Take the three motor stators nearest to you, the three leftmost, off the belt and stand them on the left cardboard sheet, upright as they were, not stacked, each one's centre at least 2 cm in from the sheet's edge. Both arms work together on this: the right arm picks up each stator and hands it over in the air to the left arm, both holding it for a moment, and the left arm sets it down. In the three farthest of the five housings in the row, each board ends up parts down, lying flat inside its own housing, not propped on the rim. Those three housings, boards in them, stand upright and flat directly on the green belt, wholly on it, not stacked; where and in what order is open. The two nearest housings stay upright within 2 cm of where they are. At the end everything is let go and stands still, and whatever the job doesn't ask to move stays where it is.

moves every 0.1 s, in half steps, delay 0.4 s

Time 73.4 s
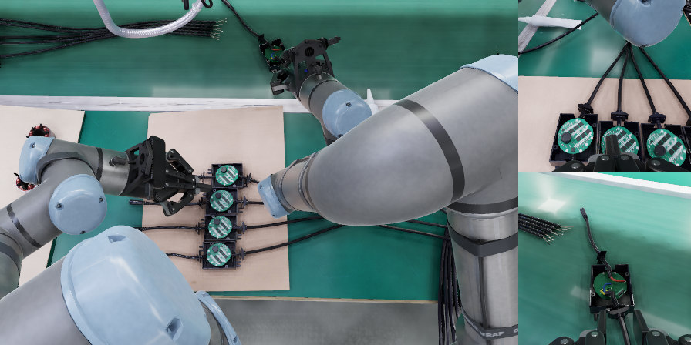C570 R510738399471564571593500537023 L471728325577564505507500400000

R502530500
R502522500
R502514498
R502510498
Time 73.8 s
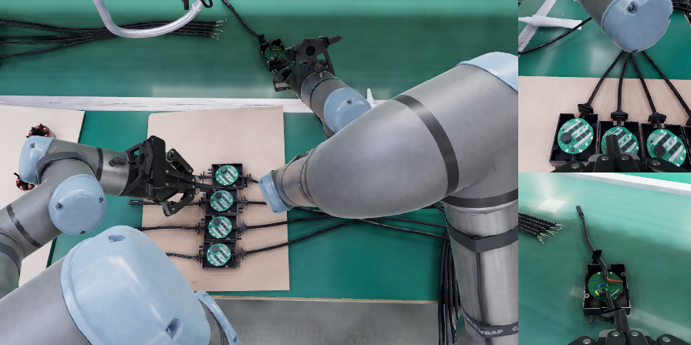C570 R510740400471564571593500537000 L471728325577564505507500400000

R502506498
R500506498
R500506498
R500504498
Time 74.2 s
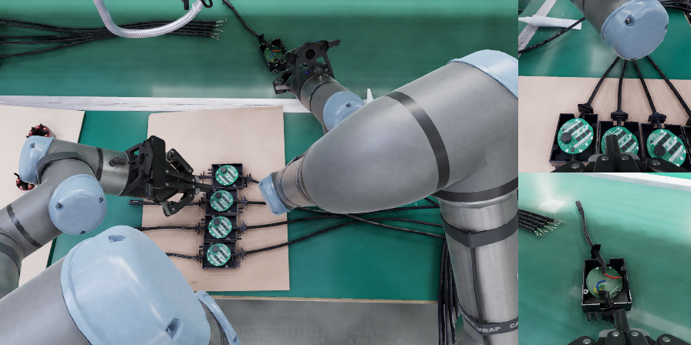C570 R510743401471564571593500537000 L471728325577564505507500400000

hold
hold
hold
hold
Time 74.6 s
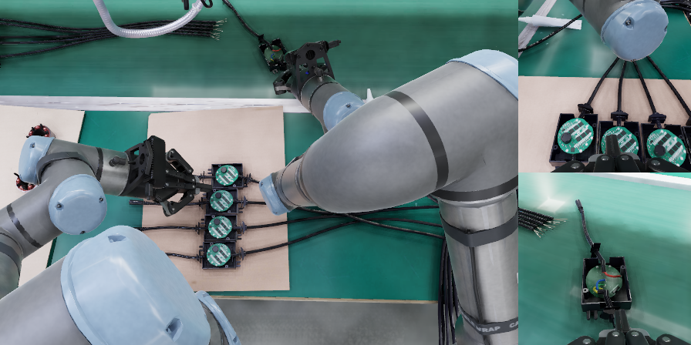C570 R510743400471564571593500537000 L471728325577564505507500400000

hold
R500482498
R499466496
R488454464497476496514
